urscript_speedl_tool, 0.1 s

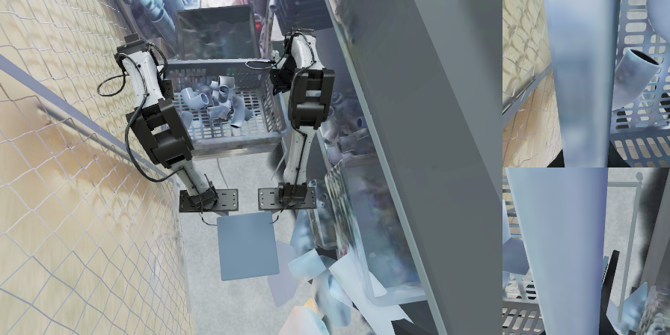R 117 839 508, -27 95 -13, 94 29 19, 11. L -284 756 404, -10 99 -3, 98 10 19, 11. Camera 1027, 2 97 24, 100 -2 0

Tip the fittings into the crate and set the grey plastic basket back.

speedl(in_tool([0.093, -0.097, 0.049, 0.61, 0.51, 0.01]), a=5) # right
rq_move(255) # right
speedl(in_tool([0.117, -0.074, -0.219, 0.66, 0.47, 0.14]), a=5) # left
rq_move(255) # left
